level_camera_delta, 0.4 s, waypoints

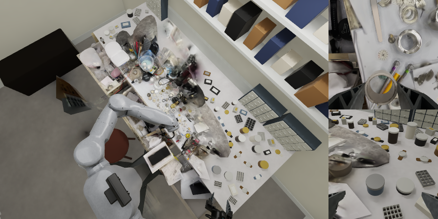R 325 983 -242, 42 54 73, 88 -4 -48, 82. L 27 1117 210, -7 99 14, 91 0 42, 33. Camera 1187, 0 96 28, 100 0 0

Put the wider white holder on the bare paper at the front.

L402503628500528500495
